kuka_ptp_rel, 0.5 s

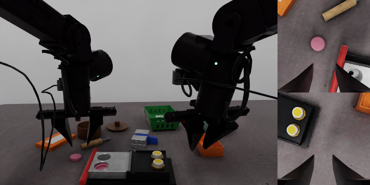R joints 42 73 50 -49 9 27, 212 -147 93, 31 9 -95, 23 -97 -2, 28. L joints -37 106 78 -54 -9 -43, 315 107 62, 19 4 -98, 13 -99 -1, 34. Camera -224 4 307, 97 -7 -23, -7 -100 0

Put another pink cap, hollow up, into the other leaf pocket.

R: GRIP(29.3)
L: PTP_REL {A1 1.73, A2 -0.10, A3 -1.78, A4 3.39, A5 -1.37, A6 0.49}
L: GRIP(35.6)
